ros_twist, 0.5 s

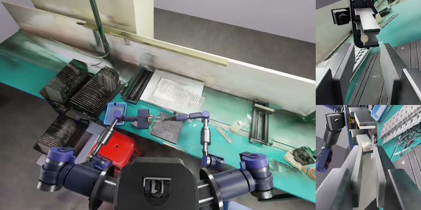R 489 -59 124, -7 98 -21, 51 -14 -85, 10. L 493 -8 121, 4 -100 -6, -85 -1 -52, 24. Camera -119 6 1272, 54 0 -84, 3 -100 2

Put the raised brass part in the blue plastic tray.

right_twist: {linear: {x: 0.000, y: 0.000, z: 0.000}, angular: {x: 0.00, y: 0.00, z: 0.00}}
right_gripper: {position: 0.003}
left_twist: {linear: {x: 0.009, y: -0.022, z: -0.001}, angular: {x: 0.00, y: 0.00, z: 0.00}}
left_gripper: {position: 0.024}
